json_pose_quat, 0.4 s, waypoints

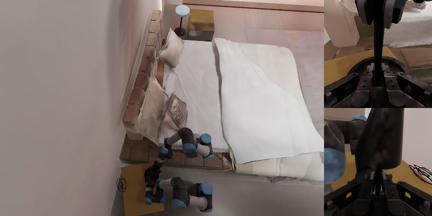R 539 159 518, 38 82 -42, 92 -34 17, 12. L 551 149 414, -1 -91 -42, -100 5 -8, 12. Camera 441 521 2716, 2 -46 -89, -100 -8 1
{"right": {"position": [0.539, 0.159, 0.518], "rotation": [0.244, -0.664, -0.521, -0.478], "gripper": 0.012}, "left": {"position": [0.551, 0.149, 0.414], "rotation": [0.367, 0.565, -0.625, 0.395], "gripper": 0.012}}

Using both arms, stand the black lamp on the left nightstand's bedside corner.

{"right": {"position": [0.538, 0.160, 0.518], "rotation": [0.245, -0.666, -0.516, -0.480], "gripper": 0.027}, "left": {"position": [0.550, 0.149, 0.413], "rotation": [0.369, 0.562, -0.627, 0.393], "gripper": 0.027}}
